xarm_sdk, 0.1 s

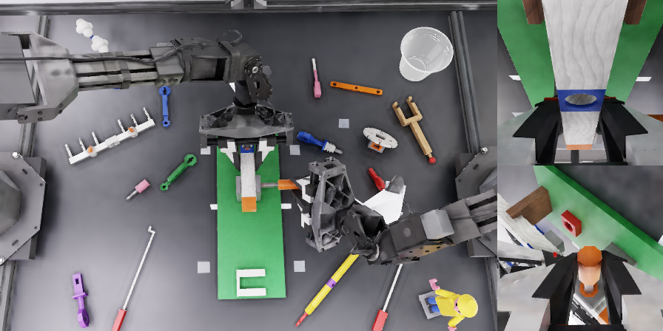R 25 -78 66, 62 49 -62, -70 -1 -71, 16. L 63 2 64, -50 -1 -87, 3 -100 -1, 24. Camera -156 -7 800, 29 1 -96, -1 -100 -1
right.set_servo_cartesian([24.7, -77.6, 65.6, -130.8, 19.6, -67.9])
right.set_gripper_position(219)
left.set_servo_cartesian([63.0, 2.2, 64.1, -179.4, 30.1, 1.8])
left.set_gripper_position(334)

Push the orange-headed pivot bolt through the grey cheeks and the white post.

right.set_servo_cartesian([24.5, -74.0, 65.7, -130.8, 19.5, -67.7])
right.set_gripper_position(0)
left.set_servo_cartesian([63.3, 2.1, 64.3, -179.6, 30.2, 1.8])
left.set_gripper_position(0)
